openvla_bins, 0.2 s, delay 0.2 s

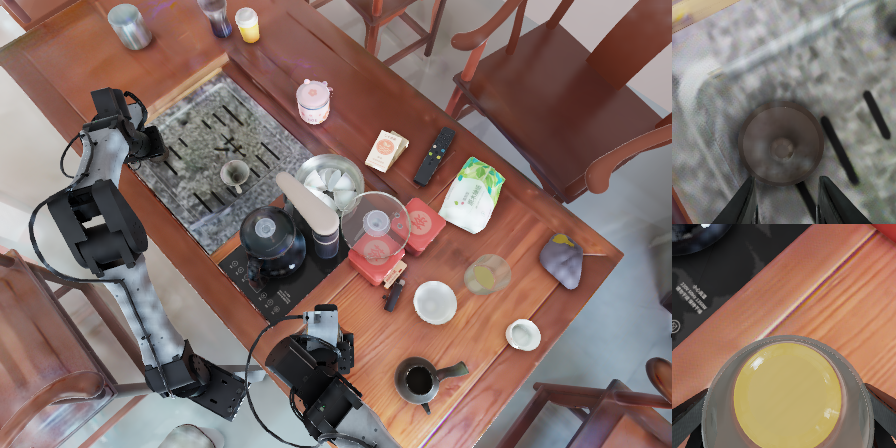R -27 222 796, -2 -27 96, 100 -3 1, 73. L -469 -190 1001, -12 -6 99, 95 -30 9, 30. Camera 896, 0 -34 -94

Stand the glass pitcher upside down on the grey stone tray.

128 126 123 128 128 128 142 161 132 106 125 146 118 82
